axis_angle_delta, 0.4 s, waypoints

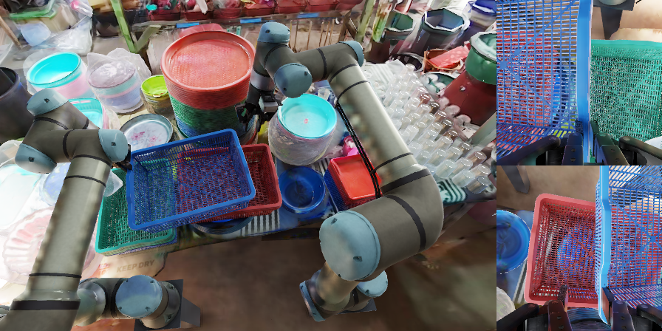R 447 -30 1059, -7 20 -98, -19 96 21, 40. L 372 395 988, 4 -23 -97, -19 95 -23, 10. Camera -148 14 1702, 57 -3 -82, -7 -100 -2

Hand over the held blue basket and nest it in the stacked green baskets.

right position: -0.4 -6.0 2.6; rotation: 0.64 -0.71 0.30 0.2; gripper: 4.0
left position: 0.0 0.0 0.0; rotation: 0.95 0.27 -0.13 0.4; gripper: 0.0
